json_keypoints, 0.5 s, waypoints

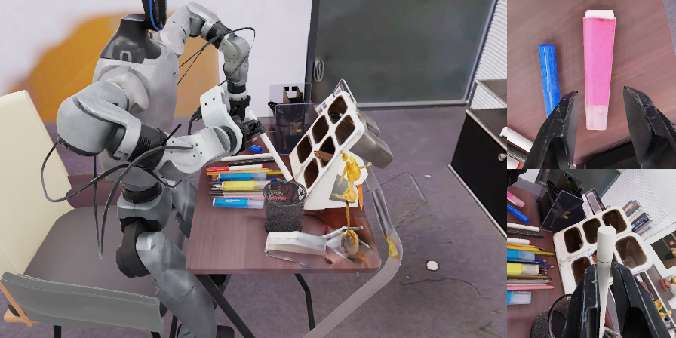R 239 -97 242, 42 87 -24, 77 -20 61, 10. L 157 285 35, -1 1 -100, 42 91 0, 33. Camera 295 -835 654, -7 82 -57, 100 8 -1
{"right": {"points": [188.7, -202.3, 271.5, 227.4, -94.4, 233.1, 250.6, -100.4, 251.4]}, "left": {"points": [159.1, 284.0, 155.4, 168.4, 309.3, 35.6, 146.4, 261.5, 35.3]}}

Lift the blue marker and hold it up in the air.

{"right": {"points": [188.1, -195.7, 267.2, 256.9, -100.3, 241.6, 272.2, -111.9, 247.2]}, "left": {"points": [166.0, 255.3, 160.2, 176.1, 279.1, 40.1, 152.9, 231.8, 40.3]}}
